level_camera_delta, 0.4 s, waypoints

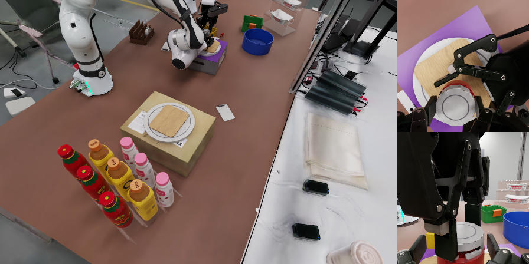R 80 670 1218, 40 1 92, 92 1 -40, 85. L 82 651 1201, -1 100 -2, -79 -1 -61, 54. Camera 841, 5 80 59, 100 -6 0

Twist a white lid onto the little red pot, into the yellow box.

R504499502500501499501 L500499506501500500460
